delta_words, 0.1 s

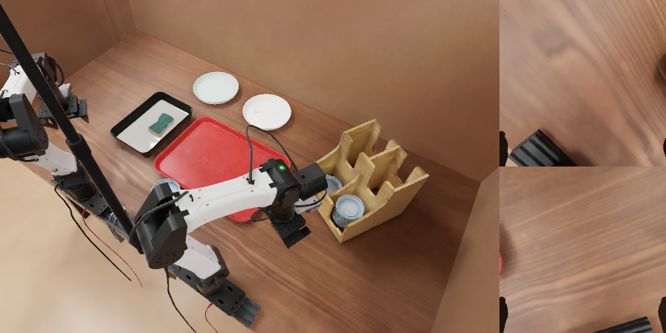R 80 805 386, 9 99 8, 54 2 -84, 95. L -583 820 762, -4 99 14, 96 0 26, 95. Camera 965, 0 81 58, 100 0 0

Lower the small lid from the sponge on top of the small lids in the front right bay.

R left 3 up 4 near 4 tipnear 1 cw 4 tipright 1 open 1 L right 0 open 1
